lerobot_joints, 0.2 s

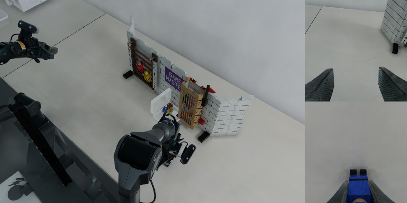R joints 21 100 -48 0 44 98, 255 -214 36, 0 -2 -100, -98 -20 1, 22. L joints 13 31 -42 1 52 -1, 184 352 289, 78 23 -58, 27 -96 0, 55. Camera -108 -512 1010, 43 43 -79, 70 -71 -1
{"right_j1.pos": 20.6, "right_j2.pos": 100.3, "right_j3.pos": -47.6, "right_j4.pos": 0.2, "right_j5.pos": 44.1, "right_j6.pos": 98.2, "right_grip.pos": 22, "left_j1.pos": 13.2, "left_j2.pos": 31.0, "left_j3.pos": -41.9, "left_j4.pos": 1.0, "left_j5.pos": 52.1, "left_j6.pos": -1.0, "left_grip.pos": 55}

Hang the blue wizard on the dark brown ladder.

{"right_j1.pos": 20.9, "right_j2.pos": 96.9, "right_j3.pos": -49.9, "right_j4.pos": 0.2, "right_j5.pos": 49.9, "right_j6.pos": 96.3, "right_grip.pos": 0, "left_j1.pos": 13.2, "left_j2.pos": 31.0, "left_j3.pos": -41.9, "left_j4.pos": 1.0, "left_j5.pos": 52.1, "left_j6.pos": -1.0, "left_grip.pos": 56}
